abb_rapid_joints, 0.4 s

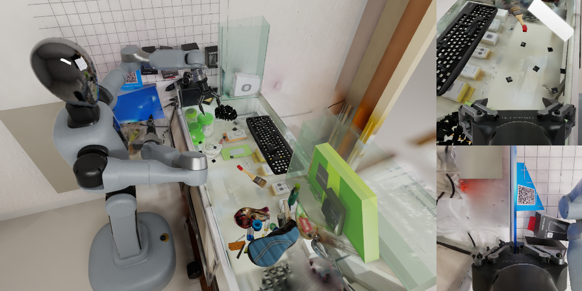R joints -164 -83 88 120 -10 -32 28, 215 308 117, 10 100 0, -1 0 100, 4. L joints 144 26 -109 -82 -46 31 69, 549 235 124, 17 -56 -81, -96 -29 0, 102. Camera 255 -861 983, 20 68 -70, 96 -28 0
T_ROB_R: MoveAbsJ [-163.9,-83.0,87.6,119.7,-9.6,-31.9,27.7], vmax, fine, tool0;
T_ROB_R: g_MoveTo 4.2;
T_ROB_L: MoveAbsJ [143.6,26.1,-108.6,-81.8,-46.0,31.2,69.0], vmax, fine, tool0;
T_ROB_L: g_MoveTo 101.8;

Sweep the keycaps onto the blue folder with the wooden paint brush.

T_ROB_R: MoveAbsJ [-161.8,-81.1,88.4,122.1,-8.8,-31.4,26.9], vmax, fine, tool0;
T_ROB_R: g_MoveTo 0.0;
T_ROB_L: MoveAbsJ [141.7,26.2,-105.9,-81.8,-47.5,30.5,68.3], vmax, fine, tool0;
